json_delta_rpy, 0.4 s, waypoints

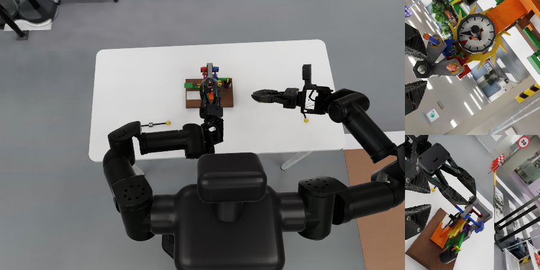R 456 -152 242, 28 89 -35, 67 -44 -59, 17. L 539 22 209, 100 0 -1, 0 82 58, 33. Camera -24 57 1250, 30 0 -95, -2 -100 -1

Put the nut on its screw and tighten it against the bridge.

{"left": {"position": {"x": -11.9, "y": -0.2, "z": 0.3}, "rotation": {"roll": 0.0, "pitch": -0.1, "yaw": 0.0}, "grip": 0.36}}
